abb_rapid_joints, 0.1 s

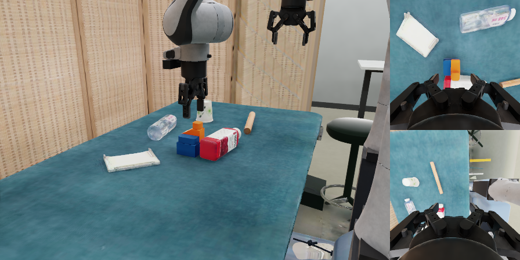R joints 0 -41 1 -154 0 113 46, 332 -247 323, 2 -1 -100, -100 0 -2, 85. L joints -6 21 -18 -120 10 140 -77, 537 20 126, 0 0 -100, 4 -100 0, 85. Camera 88 838 372, 45 -84 -31, -88 -48 0
T_ROB_R: MoveAbsJ [0.0,-41.3,0.6,-153.6,-0.2,113.2,45.6], vmax, fine, tool0;
T_ROB_R: g_MoveTo 84.9;
T_ROB_L: MoveAbsJ [-6.1,20.9,-17.7,-119.9,9.7,139.6,-76.8], vmax, fine, tool0;
T_ROB_L: g_MoveTo 84.9;

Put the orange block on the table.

T_ROB_L: MoveAbsJ [-6.3,21.8,-17.5,-119.9,10.2,140.3,-77.1], vmax, fine, tool0;
